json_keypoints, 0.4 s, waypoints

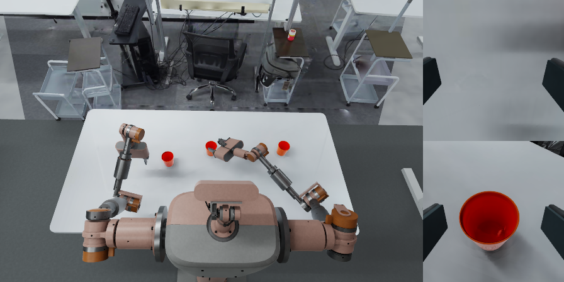R 581 0 113, 58 58 -57, 72 -70 2, 78. L 452 411 143, -1 1 -100, -2 -100 -1, 78. Camera -197 44 1364, 54 -1 -84, 1 -100 2
{"right": {"points": [512.3, -69.9, 182.0, 546.2, 34.0, 112.3, 616.6, -34.2, 113.9]}, "left": {"points": [454.0, 409.8, 262.8, 451.6, 361.7, 142.5, 453.2, 459.7, 143.2]}}

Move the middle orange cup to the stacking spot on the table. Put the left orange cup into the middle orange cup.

{"right": {"points": [511.6, -68.9, 182.3, 545.4, 35.2, 112.8, 615.8, -33.0, 114.1]}, "left": {"points": [517.1, 269.9, 223.7, 506.0, 222.6, 103.5, 526.3, 318.4, 103.8]}}
